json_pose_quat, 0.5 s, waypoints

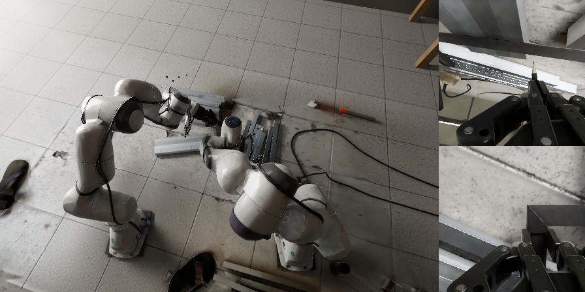R 361 -51 39, 0 5 -100, 99 17 1, 24. L 550 0 74, -11 -83 -54, 98 1 -21, 6. Camera -194 -45 1180, 48 3 -88, 7 -100 0
{"right": {"position": [0.361, -0.051, 0.039], "rotation": [0.015, -0.643, -0.765, -0.017], "gripper": 0.024}, "left": {"position": [0.550, 0.000, 0.074], "rotation": [0.269, 0.581, 0.658, -0.397], "gripper": 0.006}}

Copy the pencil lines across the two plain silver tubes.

{"right": {"rotation": [0.012, -0.646, -0.763, -0.015], "gripper": 0.000}, "left": {"position": [0.538, 0.001, 0.070], "rotation": [0.270, 0.581, 0.657, -0.396], "gripper": 0.000}}
